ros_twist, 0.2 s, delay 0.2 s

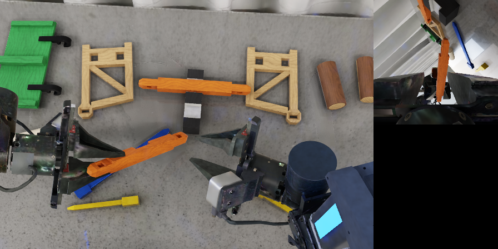R 387 -13 116, 41 89 -21, -66 12 -75, 41. L 359 114 146, 4 -94 -33, -65 22 -73, 22. Camera 163 2 834, 35 1 -94, 2 -100 0

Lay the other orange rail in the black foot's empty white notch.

right_twist: {linear: {x: -0.002, y: 0.002, z: 0.002}, angular: {x: 0.00, y: 0.00, z: 0.01}}
right_gripper: {position: 0.042}
left_twist: {linear: {x: 0.004, y: -0.025, z: 0.013}, angular: {x: -0.13, y: 0.04, z: 0.03}}
left_gripper: {position: 0.000}
